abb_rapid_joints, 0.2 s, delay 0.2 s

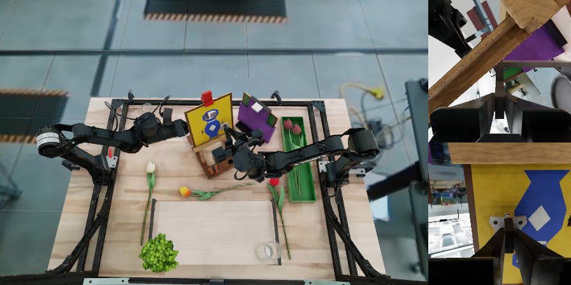R joints 7 99 58 18 66 -160, 114 -34 228, 87 47 -14, -47 88 1, 8. L joints 25 84 28 50 4 -60, 154 79 200, 34 -94 -7, 43 22 -87, 10. Camera -311 7 1040, 42 1 -91, 1 -100 0
T_ROB_R: MoveAbsJ [7.2,99.0,57.5,18.5,66.3,-159.8], vmax, fine, tool0;
T_ROB_R: g_MoveTo 8.4;
T_ROB_L: MoveAbsJ [25.2,84.1,28.0,49.5,3.8,-59.7], vmax, fine, tool0;
T_ROB_L: g_MoveTo 10.0;

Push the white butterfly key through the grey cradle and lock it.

T_ROB_R: MoveAbsJ [5.8,99.7,57.7,20.0,64.9,-161.0], vmax, fine, tool0;
T_ROB_R: g_MoveTo 0.0;
T_ROB_L: MoveAbsJ [25.2,84.2,28.1,49.6,3.8,-59.7], vmax, fine, tool0;
T_ROB_L: g_MoveTo 0.0;
